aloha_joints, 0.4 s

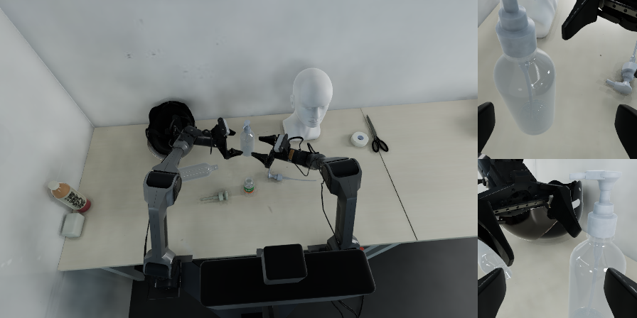R joints 6 123 -61 -64 -68 31, 441 -70 147, 46 88 -11, 88 -47 -2, 79. L joints -12 128 -98 -64 55 100, 472 21 140, 19 -80 -57, -98 -21 -3, 97. Camera -161 33 1050, 52 -2 -85, -7 -100 -2
[-0.218, 2.241, -1.718, -1.118, 0.966, 1.745, 0.99, 0.102, 2.141, -1.071, -1.113, -1.186, 0.537, 0.80]

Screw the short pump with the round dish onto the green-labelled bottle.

[-0.241, 2.069, -1.542, -0.843, 0.950, 1.613, 1.00, 0.062, 2.035, -0.820, -1.188, -1.210, 0.411, 0.81]
